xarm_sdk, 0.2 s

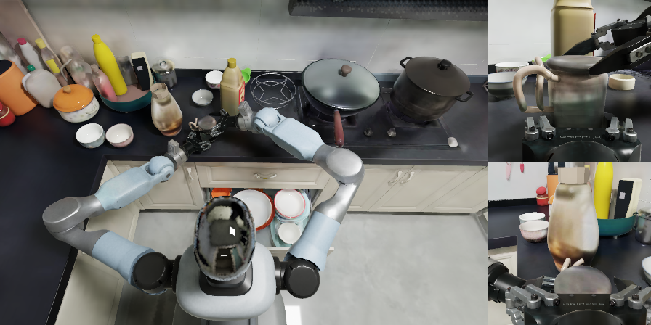R 626 130 106, 27 88 -39, 95 -30 0, 103. L 638 110 28, 80 -58 -19, -59 -81 0, 68. Camera -157 -27 980, 55 -2 -83, 1 -100 3
right.set_servo_cartesian([626.2, 129.6, 106.4, -179.3, -67.3, 72.0])
right.set_gripper_position(849)
left.set_servo_cartesian([637.7, 109.6, 27.5, 178.9, -79.1, -34.8])
left.set_gripper_position(558)

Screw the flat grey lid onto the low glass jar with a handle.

right.set_servo_cartesian([632.9, 127.0, 107.0, -180.6, -67.4, 79.2])
right.set_gripper_position(848)
left.set_servo_cartesian([640.9, 115.2, 27.5, 179.0, -79.0, -42.9])
left.set_gripper_position(230)
